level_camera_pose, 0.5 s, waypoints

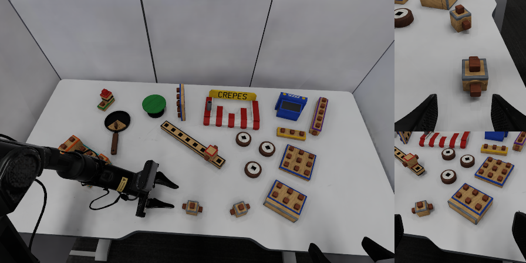R 260 469 64, -15 53 83, 99 10 12, 99. L -72 643 219, 84 53 -11, -17 6 -98, 48. Camera 695, 0 83 56, 100 0 0
R565617266485553583599510512099 L482661305584553489483506402048

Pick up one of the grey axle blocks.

L486663302586550486484500401048
